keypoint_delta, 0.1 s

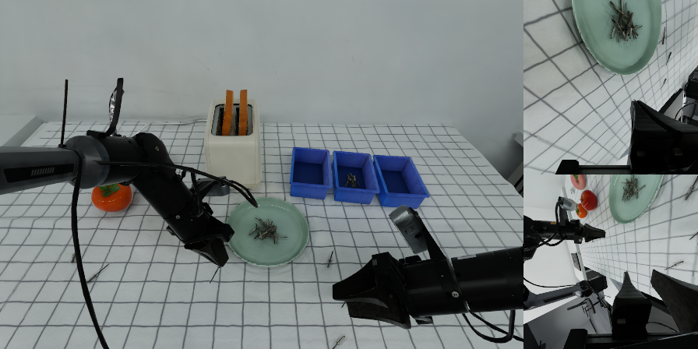R 126 373 167, -77 62 14, 61 79 -10, 37. L -65 436 265, 46 87 -18, 76 -49 -42, 2. Camera 513, 1 67 74, 100 -2 0

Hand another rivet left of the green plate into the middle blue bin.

R498506497496495498500503495 L554499471547460501558463492
